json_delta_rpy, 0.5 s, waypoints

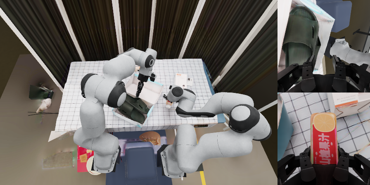R 421 -231 73, 31 -7 -95, -28 -96 -2, 49. L 370 44 229, -68 25 -69, -72 -3 70, 39. Camera -158 24 1177, 50 1 -87, 6 -100 2

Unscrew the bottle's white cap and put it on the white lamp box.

{"right": {"position": {"x": -2.1, "y": -3.5, "z": 9.6}, "rotation": {"roll": 12.8, "pitch": 14.5, "yaw": -7.9}, "grip": 0.12}, "left": {"position": {"x": 5.8, "y": -54.5, "z": 12.5}, "rotation": {"roll": -5.3, "pitch": -8.3, "yaw": -5.2}, "grip": 0.71}}
